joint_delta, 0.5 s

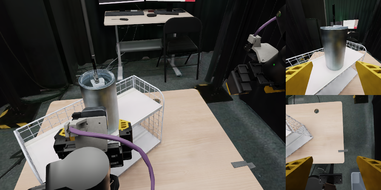R joints -14 77 99 -84 -7 -11, 275 -327 318, 48 1 -88, -2 -100 -3, 93. L joints -76 61 37 18 -76 -5, 217 74 299, 100 0 -3, 0 -100 -2, 93. Camera -72 11 595, 79 -11 -60, -14 -99 -1

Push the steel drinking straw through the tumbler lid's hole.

done
